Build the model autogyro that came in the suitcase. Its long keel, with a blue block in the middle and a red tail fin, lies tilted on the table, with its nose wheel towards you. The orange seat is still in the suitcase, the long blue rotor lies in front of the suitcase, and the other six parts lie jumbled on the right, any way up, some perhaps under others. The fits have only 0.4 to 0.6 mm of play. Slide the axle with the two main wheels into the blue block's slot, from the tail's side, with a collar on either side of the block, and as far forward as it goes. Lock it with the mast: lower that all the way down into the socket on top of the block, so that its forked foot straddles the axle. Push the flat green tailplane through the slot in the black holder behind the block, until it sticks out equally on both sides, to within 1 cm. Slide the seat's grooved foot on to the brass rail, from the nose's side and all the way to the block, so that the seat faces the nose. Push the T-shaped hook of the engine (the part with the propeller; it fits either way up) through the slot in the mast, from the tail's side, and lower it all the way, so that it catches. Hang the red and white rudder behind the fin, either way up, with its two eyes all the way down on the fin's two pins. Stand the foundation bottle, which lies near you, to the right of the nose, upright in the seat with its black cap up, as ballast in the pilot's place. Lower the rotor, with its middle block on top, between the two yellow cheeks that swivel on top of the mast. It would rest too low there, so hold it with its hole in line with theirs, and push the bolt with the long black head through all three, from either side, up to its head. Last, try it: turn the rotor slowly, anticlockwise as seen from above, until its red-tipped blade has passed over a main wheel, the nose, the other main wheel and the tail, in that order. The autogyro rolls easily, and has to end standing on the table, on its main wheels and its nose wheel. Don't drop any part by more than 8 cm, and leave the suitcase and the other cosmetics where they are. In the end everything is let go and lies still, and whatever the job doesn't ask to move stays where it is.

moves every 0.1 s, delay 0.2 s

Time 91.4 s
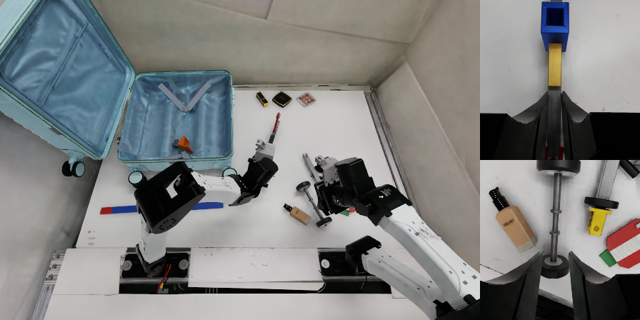C560 R564693321473586544589505545031 L518708362525554580595502468014

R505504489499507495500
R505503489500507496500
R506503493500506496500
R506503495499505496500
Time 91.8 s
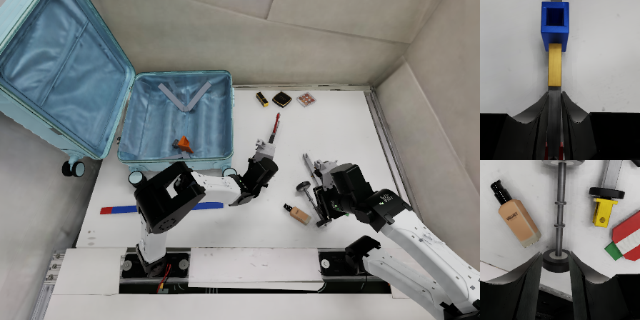C560 R563693318476586545590503543031 L518708362525554580595502468014

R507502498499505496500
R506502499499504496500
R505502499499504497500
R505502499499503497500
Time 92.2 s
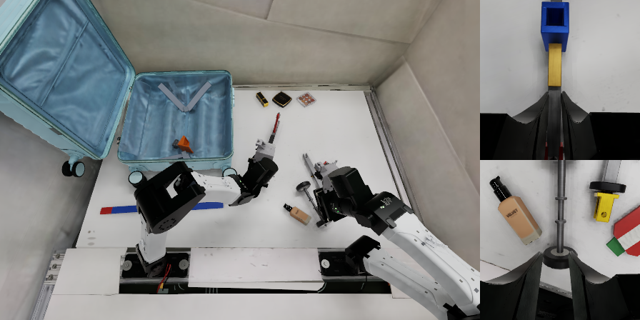C560 R563693317477586545591503541031 L518708362525554580595502468014

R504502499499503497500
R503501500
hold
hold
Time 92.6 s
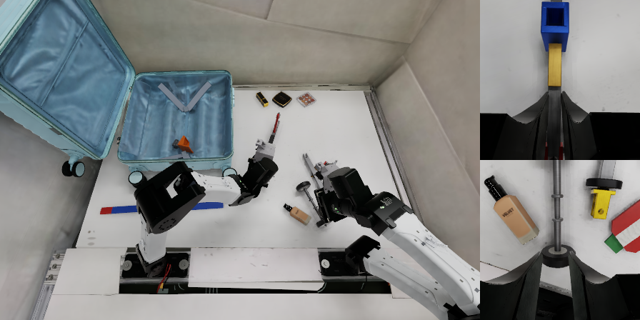C560 R564694317480587545592501539031 L518708362525554580595502468014

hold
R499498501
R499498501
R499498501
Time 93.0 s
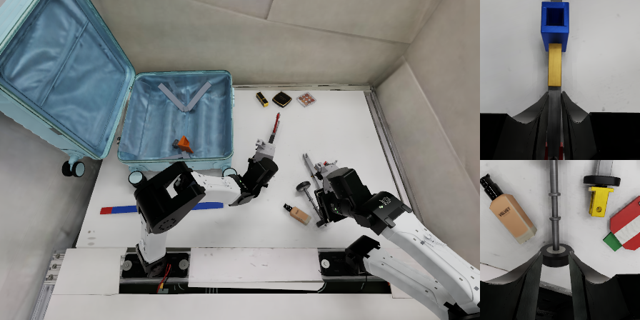C560 R565694317481587545592500538031 L518708362525554580595502468014

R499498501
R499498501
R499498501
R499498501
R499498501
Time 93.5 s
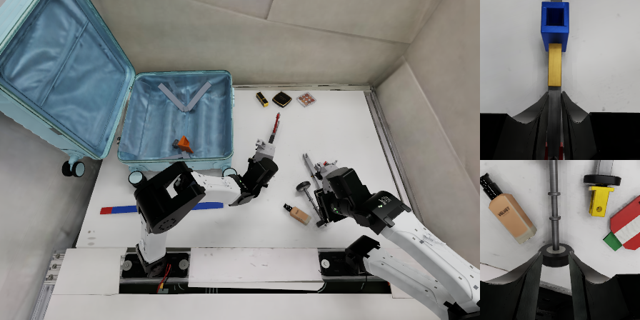C560 R565694317482588545592500538031 L518708362525554580595502469014

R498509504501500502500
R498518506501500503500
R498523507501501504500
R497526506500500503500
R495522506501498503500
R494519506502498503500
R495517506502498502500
